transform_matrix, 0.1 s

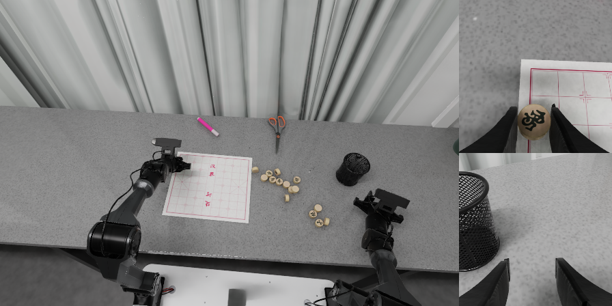R 301 -433 78, 84 -34 -43, -38 -92 0, 38. L 416 277 51, 65 -3 -76, -4 -100 0, 25. Camera -116 43 905, 56 3 -82, 6 -100 0
right matrix: 0.393 -0.381 0.837 0.301 -0.167 -0.924 -0.343 -0.433 0.904 -0.005 -0.427 0.078; gripper: 0.038
left matrix: 0.763 -0.043 0.645 0.416 -0.033 -0.999 -0.028 0.277 0.646 0.000 -0.764 0.051; gripper: 0.025

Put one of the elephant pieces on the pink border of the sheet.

right matrix: 0.393 -0.382 0.837 0.301 -0.167 -0.924 -0.343 -0.433 0.904 -0.005 -0.427 0.078; gripper: 0.037
left matrix: 0.763 -0.044 0.645 0.417 -0.034 -0.999 -0.027 0.277 0.645 -0.001 -0.764 0.044; gripper: 0.018
